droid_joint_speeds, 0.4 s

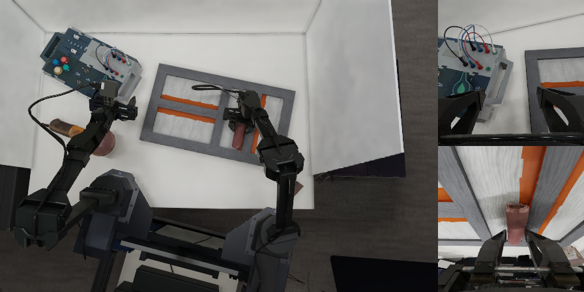R joints 24 38 3 8 68 20, 342 -101 38, -35 0 -94, 1 -100 -1, 38. L joints 5 -20 59 -10 5 16, 335 323 198, 71 5 -70, -1 -100 -8, 67. Camera 85 -73 1202, 15 3 -99, 22 -98 0

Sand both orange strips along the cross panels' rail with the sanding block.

[-0.06, 0.18, -0.36, -0.03, 0.18, -0.02, 1.00, 0.00, 0.00, 0.00, 0.00, 0.00, 0.00, 0.00]
